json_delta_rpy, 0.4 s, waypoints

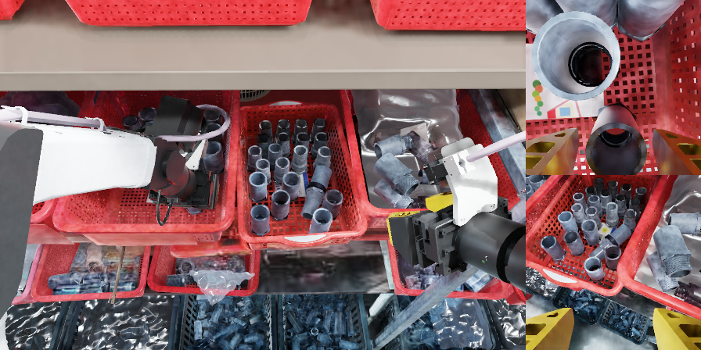R 282 -201 214, 71 33 -63, 41 -91 -2, 50. L 420 120 50, 39 -4 -92, -10 -99 0, 49. Camera 52 -5 617, 58 -1 -81, -1 -100 0

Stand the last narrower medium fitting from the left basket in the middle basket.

{"right": {"position": {"x": 0.0, "y": 0.2, "z": 0.0}, "rotation": {"roll": -0.3, "pitch": 0.2, "yaw": 0.3}, "grip": 0.53}, "left": {"position": {"x": 1.5, "y": 0.0, "z": 0.6}, "rotation": {"roll": 0.1, "pitch": -0.5, "yaw": -0.1}}}
